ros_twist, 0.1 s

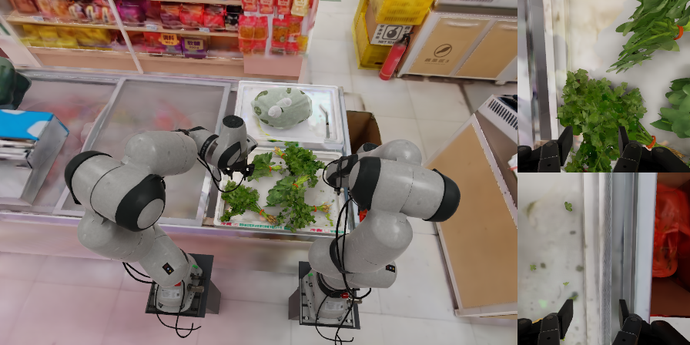R 382 -399 89, 0 -1 -100, -1 -100 1, 54. L 375 89 188, -4 -1 -100, 0 -100 1, 54. Camera -200 -21 1226, 50 2 -86, 7 -100 2

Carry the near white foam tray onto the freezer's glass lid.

right_twist: {linear: {x: 0.000, y: 0.000, z: 0.000}, angular: {x: 0.00, y: 0.00, z: 0.00}}
right_gripper: {position: 0.054}
left_twist: {linear: {x: 0.176, y: 0.198, z: -0.063}, angular: {x: 0.00, y: -0.11, z: -0.04}}
left_gripper: {position: 0.054}
